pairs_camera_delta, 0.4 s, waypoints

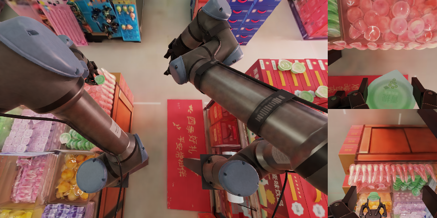R 8 -202 646, -48 28 83, -1 95 -32, 87. L -425 -187 876, 2 31 95, 1 -95 31, 61. Camera 1017, -2 -32 -95

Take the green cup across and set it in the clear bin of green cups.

R: position x=+0 y=+0 z=+0 rotation rx=+0.2 ry=+0.1 rz=+0.0 grip=+1 | L: position x=-152 y=+125 z=+53 rotation rx=-0.5 ry=-0.1 rz=-0.2 grip=-15
